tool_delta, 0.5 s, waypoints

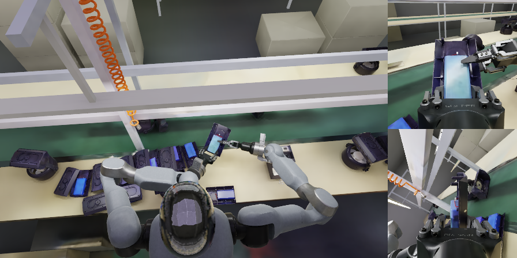R 129 1154 609, -94 12 30, 26 85 45, 44. L 91 1180 579, 45 40 80, 87 -2 -49, 54. Camera 1390, -1 86 51, 100 2 0

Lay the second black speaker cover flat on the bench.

R500503403498497490505 L495502502496498503486
